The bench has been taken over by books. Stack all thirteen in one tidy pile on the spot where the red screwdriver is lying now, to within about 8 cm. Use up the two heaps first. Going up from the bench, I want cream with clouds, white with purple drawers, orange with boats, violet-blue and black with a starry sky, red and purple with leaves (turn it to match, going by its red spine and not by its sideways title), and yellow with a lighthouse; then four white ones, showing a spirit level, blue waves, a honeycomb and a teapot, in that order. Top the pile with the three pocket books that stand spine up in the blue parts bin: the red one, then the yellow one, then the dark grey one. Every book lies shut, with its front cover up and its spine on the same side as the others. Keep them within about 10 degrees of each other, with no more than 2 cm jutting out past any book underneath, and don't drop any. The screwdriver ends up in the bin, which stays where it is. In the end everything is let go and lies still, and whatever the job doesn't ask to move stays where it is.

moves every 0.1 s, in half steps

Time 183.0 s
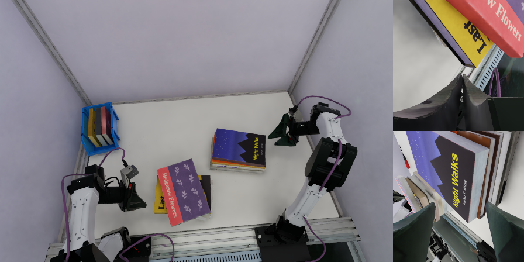C557 R579712374426562528561578490063 L449712302579558519557442442000

L566464453471498486500
L568484449471500482500
L559498456473500482500
L550518468475500484500
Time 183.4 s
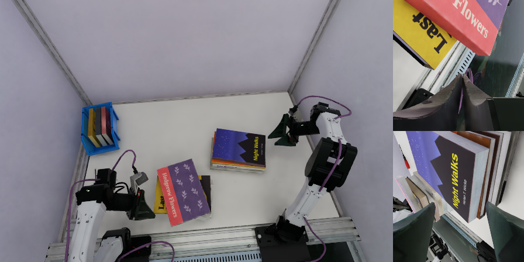C557 R579712374426562528561578490063 L459710291583555509551431449000

L543524487483500485500
L536518505491500487500
L531508516499498492500
L526496526504498494500
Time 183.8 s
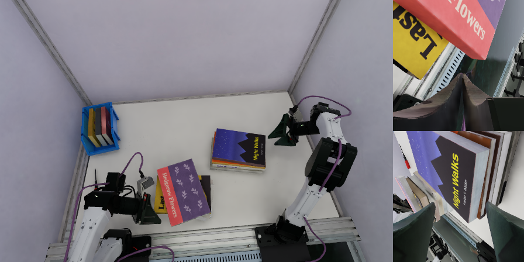C557 R579711374426561528561578490063 L463713289585553504549425455000

L526496528506498494500
L524498526504498496500
L524500526504498496500
L522500526506498498500
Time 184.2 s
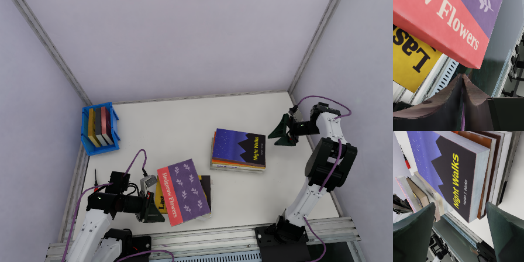C557 R579711374426561528561579490063 L467712290586551503547424456000

L522502526508498499500
L522502524508498501500
L524504524510498501500
L524506526510496503500
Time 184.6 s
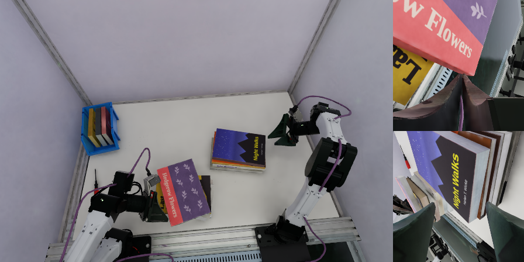C557 R579711374426561528561579490063 L470711290587550502545423456000

L526506528510496503500
L526506530510494503500
L528506532512494503500
L528506534514494503500
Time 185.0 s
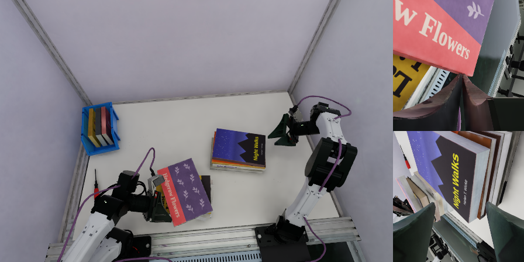C557 R579711374426561528561579490063 L473711289587550500545422456000

L528504534516494501500
L527504536516492501500
L529504536516492501500
L529502536518492501500
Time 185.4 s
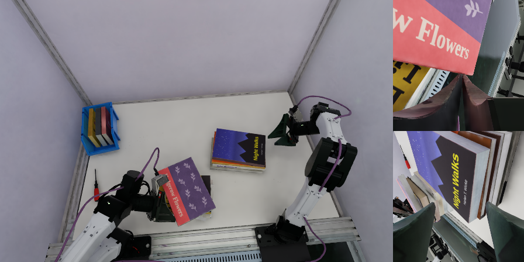C557 R579711374426561528561579490063 L476711289587550500545422456000

L531502536518492499500
L531502536516492499500
L531500536516492499500
L533500537516492499500
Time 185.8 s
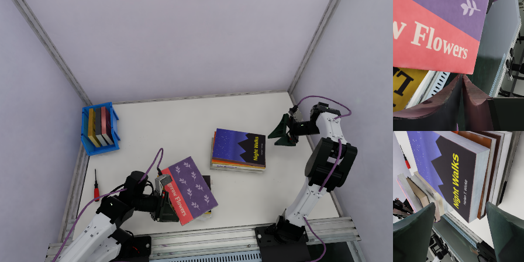C557 R579711374426561528561579490063 L480711290587550501545423455000

L533498537516492497500
L535500539516492497500
L535500539516492497500
L535498539516492497500
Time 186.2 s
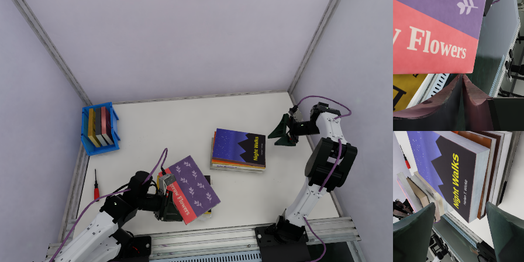C557 R579711374426561528561579490063 L483711290587549500544422455000

L537498539518492497500
L537498537518492497500
L537494537518492497500
L537492539518490495500
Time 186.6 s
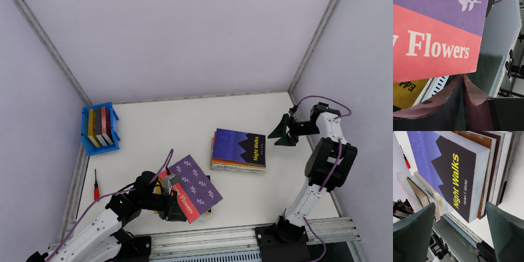C557 R579711374426561528561579490063 L486713290586551499546423456000

L539490541519490493500
L541486541519490493500
L543486541519490493500
L543484539521490493500
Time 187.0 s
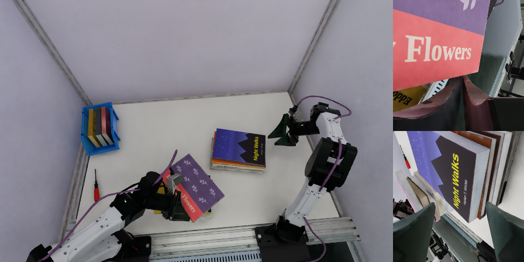C557 R579711374426561528561579490063 L489714290585552499547423457000

L543480541521492491500
L545476541521492489500
L547474544521490489500
L549470544523490488500
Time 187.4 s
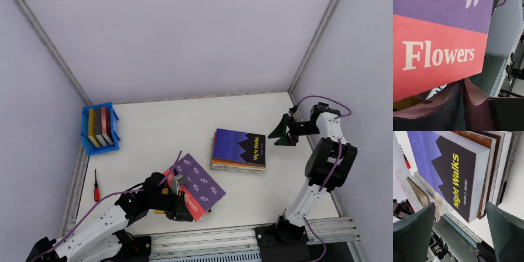C557 R579711374426561528561579490063 L492715290585553499548423457000

L551466544523490488500
L545464545523490486500
L539462545523492486500
L533462545523492486500
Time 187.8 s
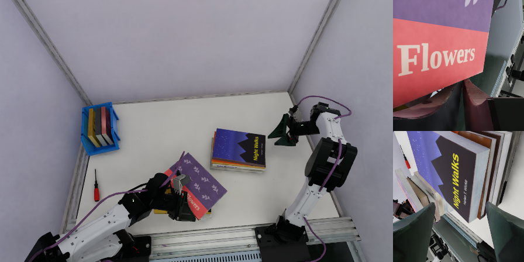C557 R579711374426561528561579490063 L494716291585553499548423457000

L531462542523492488500
L515454535521492489500
L504446530521492491500
L494446524517494493500
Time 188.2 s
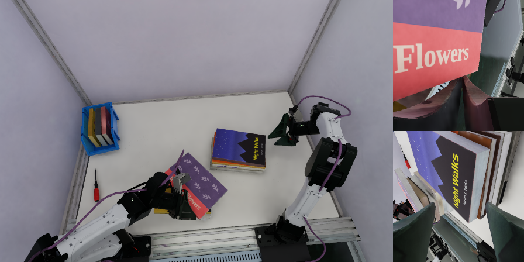C557 R579711374426561528561579490063 L494713292585552501547424456000

L479440513515496493500
L468438506512496497500
L476452502510498499500
L488466499508502499500
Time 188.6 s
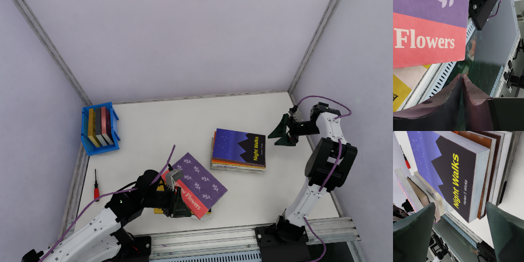C557 R579711374426561528561579490063 L490705293586551507548425454000

L498484500504504498500
L502494502
L504490506506504496500
L505488508508504495500
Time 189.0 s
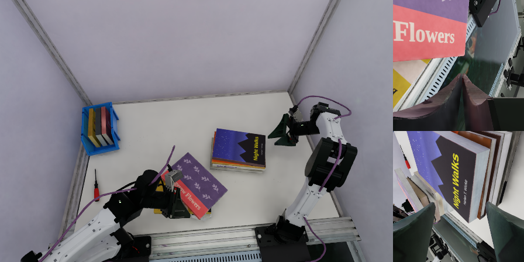C557 R579711374426561528561579490063 L490705292585552505549425455000

L507486509508502495500
L508486507506502494500
L508486507506502496500
L506490504504502496500
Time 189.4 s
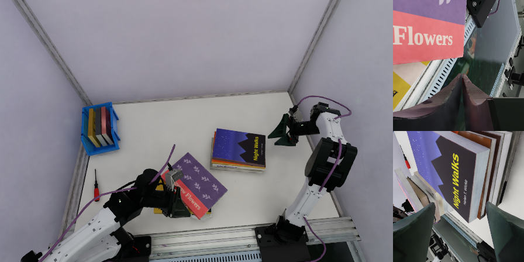C557 R579711374426561528561579490063 L490704292586551506548426453000

L504494504
hold
hold
hold
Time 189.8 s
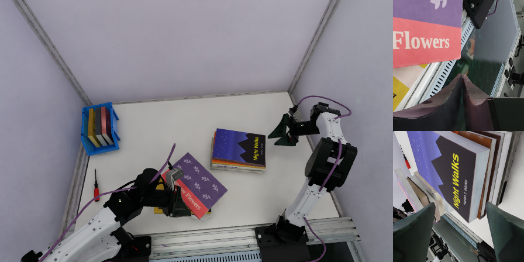C557 R579711374426561528561579490063 L490703293586550506546426452000

hold
hold
L481488519500498502514
L463474537500496504509
L463474537498496504508
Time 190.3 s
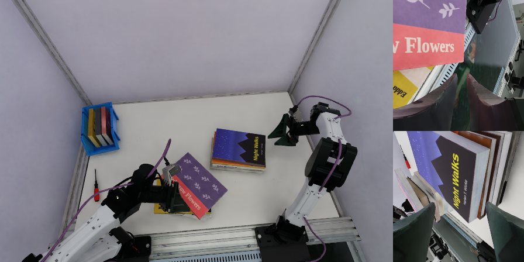C557 R579711374426561528561579490063 L488700299586549511548426452010

L465478540498500504512
L465490538494506506514
L462490549494506506511
L471492536496506504500
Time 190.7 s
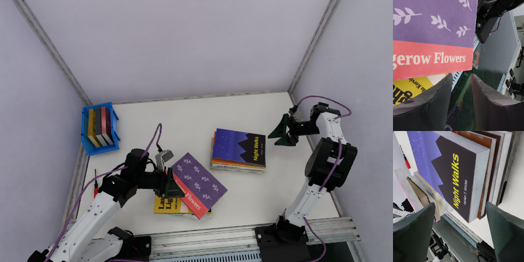C557 R579711374426561528561579490063 L483697310585550514550427453023

L476490530498510500514
L478488532496510498514
L476482552496508498510
L479488539496506498500
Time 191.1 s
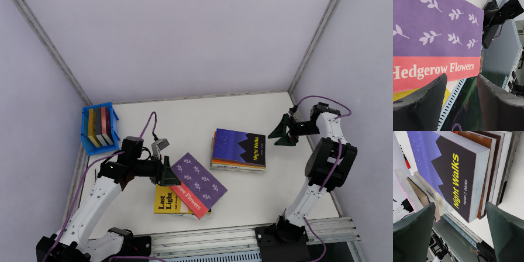C557 R579711374426561528561579490063 L479694320586549515550428452036

L483490535496510496514
L483492537495510492514
L482488557493510489510
L483494539493506491500
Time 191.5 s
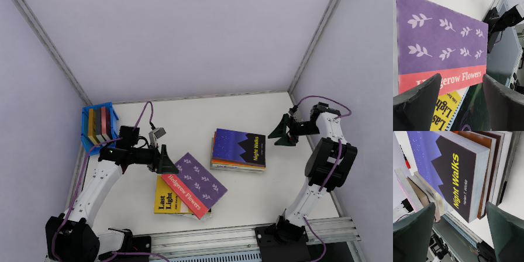C557 R579711374426561528561579490063 L476693331587547514547427450050

L485500535491508489512
L485504535489510485512
L482506555485508481508
L483508539485506485500
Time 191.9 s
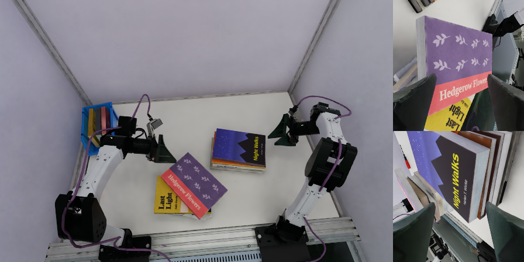C557 R579711374426561528561579490063 L473695342590542513543424450062

L484524525479506484507
L489532515475508482507
L488542521473506480505
L489540513473504482500
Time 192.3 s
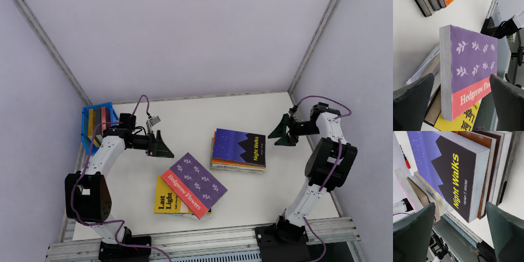C557 R579711374426561528561579490063 L470702349592538509537419456068

L496534494475504486500
L507520480481504487500
L512520475481504487500
L512524473481502489500
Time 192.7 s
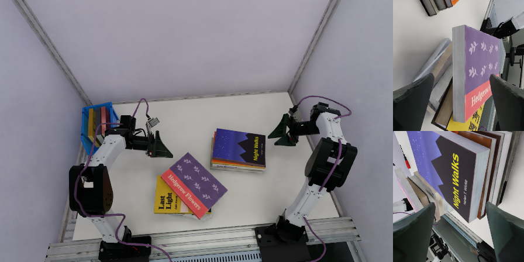C557 R579711374426561528561579490063 L469706350594534507534416458068

L512532471477502490500
L512530471477502490500
L512526473477502490500
L512524473477502490500
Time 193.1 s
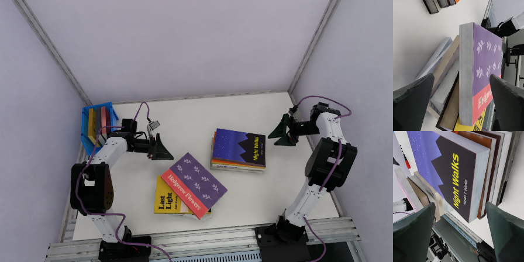C557 R579711374426561528561579490063 L470710350594533507533414461068

L512524471476502492500
L512522471476502492500
L512516471478502492500
L512510473480502493500
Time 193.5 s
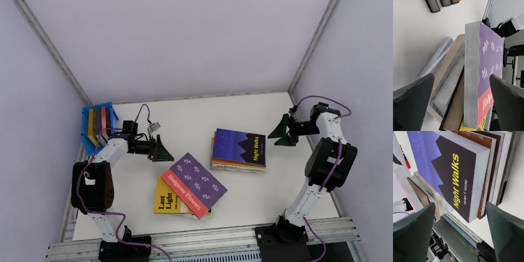C557 R579711374426561528561579490063 L470712349595532507532413463068

L512506473480504495500
L510506473480504495500
L510506471480504495500
L510504471482504495500
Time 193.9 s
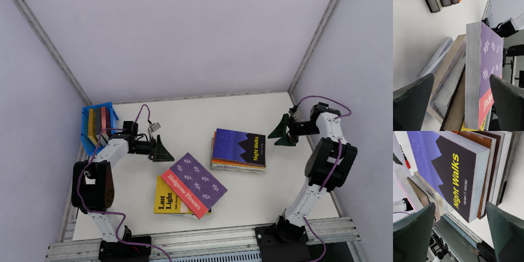C557 R579711374426561528561579490063 L470712349595531506531412464068

L510502473482504495500
L506502478486502497500
L503502486490500499500
L500502494494500500500
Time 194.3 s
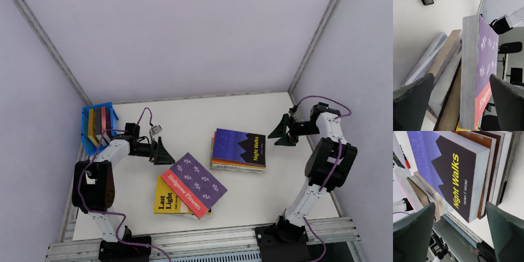C557 R579711374426561528561579490063 L471713346595530503529410469068

hold
hold
hold
L500498504
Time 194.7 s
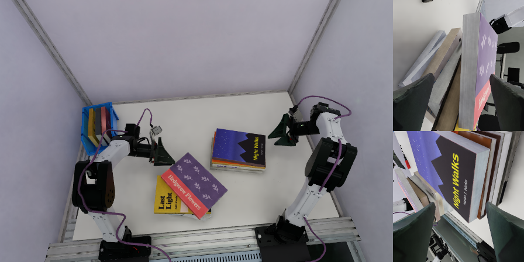C557 R579711374426561528561579490063 L471713345595530502529409471068

L500498504
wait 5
R513476489500510500500 L509498493
R526452478500520500500 L517496481
R526450478500518500500 L518496479
R530436476500524500500 L518494475
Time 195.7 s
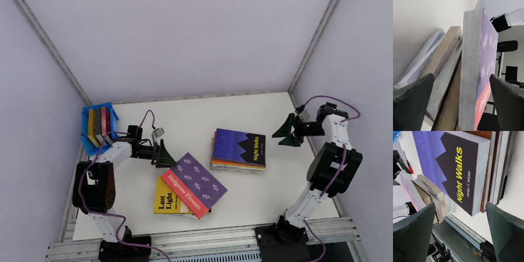C557 R583705372429561535561578488063 L474714343596530501529408472068

R524434474498524502500 L515488481506498500500
R522432468494528504500 L515490483508496501500
R512450473494520504500 L520494477506496500500
R503474482492512505500 L524494476506496502500
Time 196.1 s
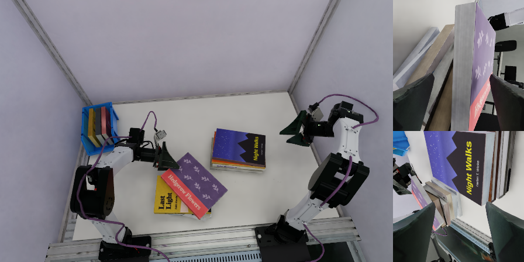C557 R587695368435561545561578484063 L476713340596529500528408472068

R497498492490506505500 L526494476506496502500
R494510498487502507500 L526494478508496503500
R496512498490502505500 L517496489508494505500
R496512498490500505500 L506500500508494505500
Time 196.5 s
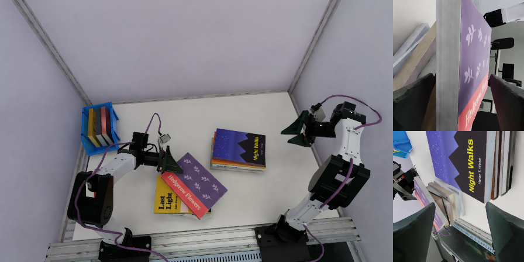C557 R587694367435561545559578481063 L480712335596527499526407472068

R496512500492500503500 L497488512502492500475
R498512500494500504500 L493478514496492494475
R500510502 L491468513491494489460
R498506502 L489458511487494483473
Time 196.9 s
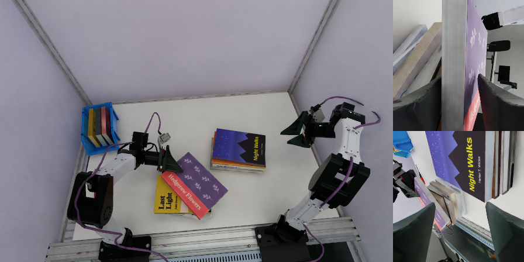C557 R587695367434561544558579479063 L481711336597525499525406478034

L487448513484498477463
L484448521490498477471
L486464523499498484476
L488478525509496493479
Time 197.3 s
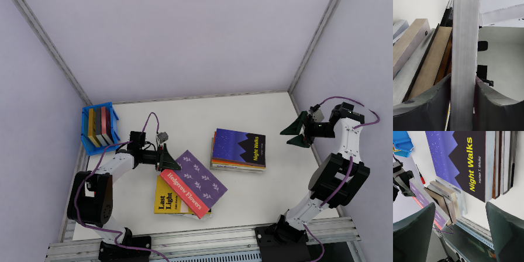C557 R587695367434561543558579478063 L479707336598518498517402490022

L491462517511498493479
L493444514513500493479
L493432514513500493490
L493428512511500493490
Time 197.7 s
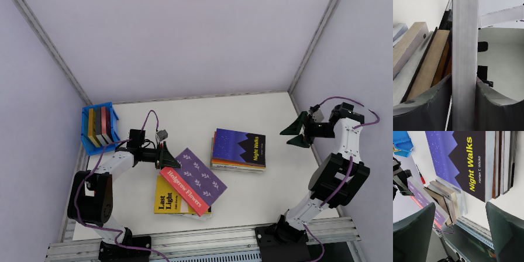C557 R586696367434561543558579478063 L479704338598518498517402488021

L492430503509500493490
L492438497505500492490
L492436493505500492490
L492436495505500492490
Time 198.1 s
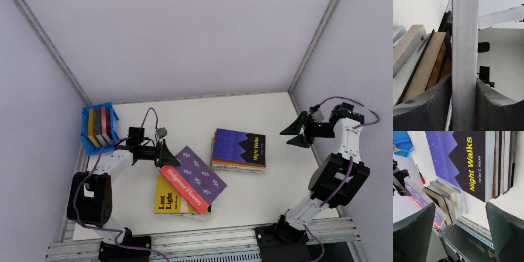C557 R586696367434561543558579478063 L479702339598518499517402487021

L492432495505500492490
L494430498505500492490
L494430496503500492490
L492436495503500492490
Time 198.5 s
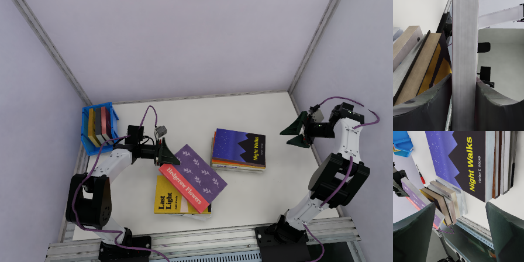C557 R586696367434561543558579478063 L479700339598518499517403486021

L492442493501500492490
L492446493501500492490
L492448493503500492490
L492448493503500492490
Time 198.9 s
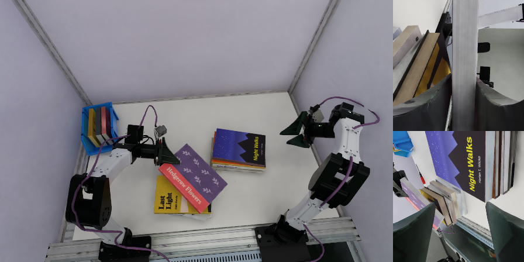C557 R586696367434561543558579478063 L479699339598518499518403486021

L492448495503500492490
L494452496503502492490
L496464496500502494490
L500482494496504494490
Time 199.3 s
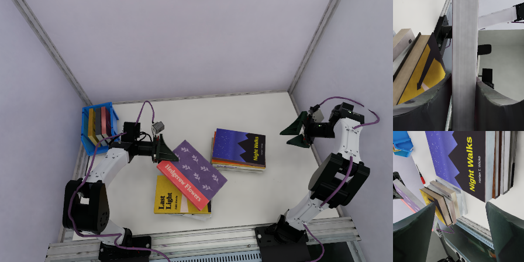C557 R586696367434561543558579478063 L478693339599517501517403483021

L501496492494504494490
L501498492496504494490
L501500492498504496490
L500504494
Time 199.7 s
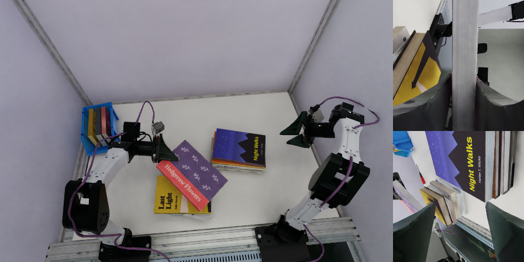C557 R586696367434561543558579478063 L478692339599515500515402486021

L500506496
L500508498
L500508498
L500508500
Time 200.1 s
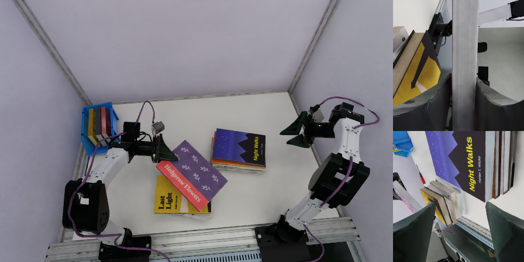C557 R586696367434561543558579478063 L478692339599515499514402485021

L500508500
L500508500
L500506500
L500506500
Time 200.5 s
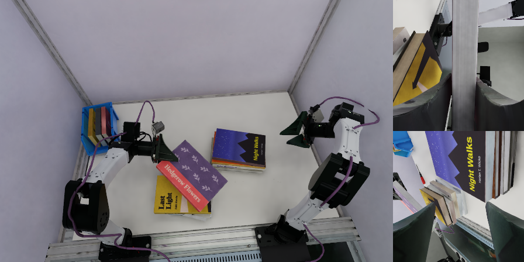C557 R586696367434561543558579478063 L478692339599515499514402483021

L500506500
L521498520495494508490
L543490539497486514490
L562490561499478518490
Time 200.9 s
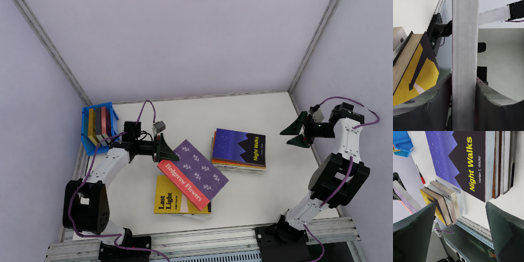C557 R586696367434561543558579478063 L481691339599515499515402487021

L579494576503470520490
L580496588507464521490
L581498600509456517490
L582494606513450511490
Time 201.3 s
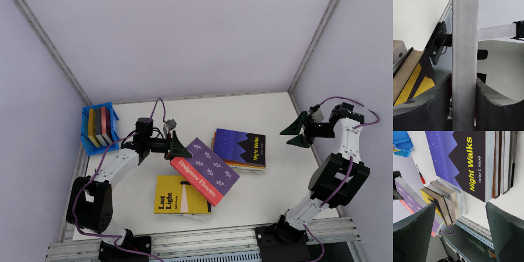C557 R586696367434561543558579478063 L492693343597524504524403494021

L584486610518446507490
L586478613522444502490
L586476613522442496490
L584472614525440492490
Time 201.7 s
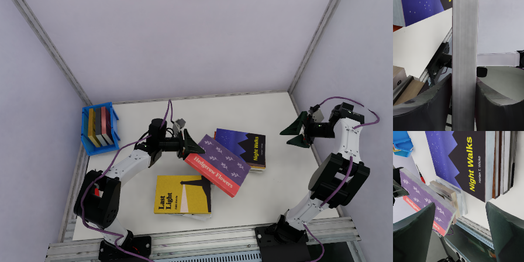C557 R586696367434561543558579478063 L504698350594529516530405501021

L582470618529438486490
L579464620531438482490
L574456618534440478490
L552442606536446477490
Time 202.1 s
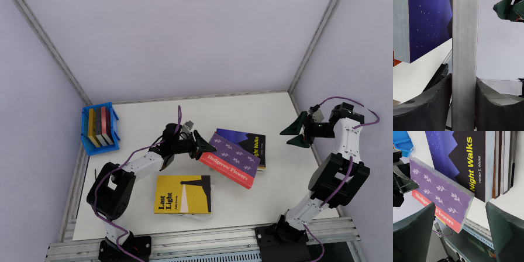C557 R586696367434561543558579478063 L516705355591530528530405507021

L541436603538448479490
L533440603538450481490
L529446602538450481490
L525448598535452483490
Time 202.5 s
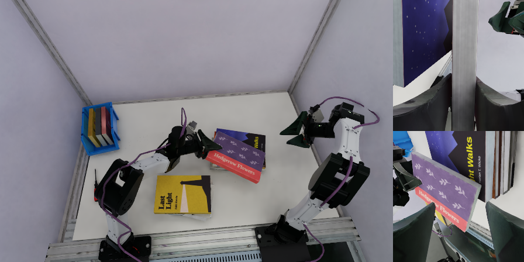C557 R586696367434561543558579478063 L521707359590526534526404507021

L519446592535454485490
L516446589533456486490
L512448587533456486490
L510450587531456486490
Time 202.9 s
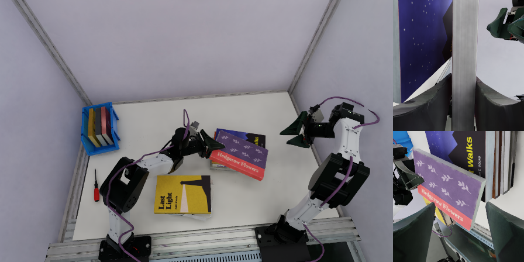C557 R586696367434561543558579478063 L524708361590524538523403507021

L508452587531456486490
L506452585531456488490
L502448582529456490490
L498446580529458490490
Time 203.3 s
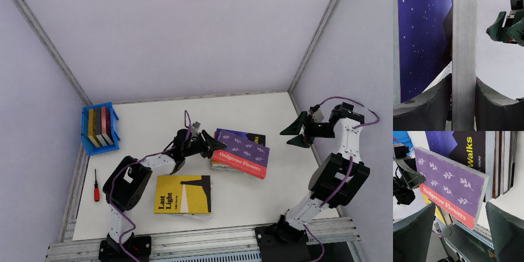C557 R586696367434561543558579478063 L526709362589522539522403506021

L496446580529458490490
L494446580529460490490
L494446578529460490490
L492446576527460492490
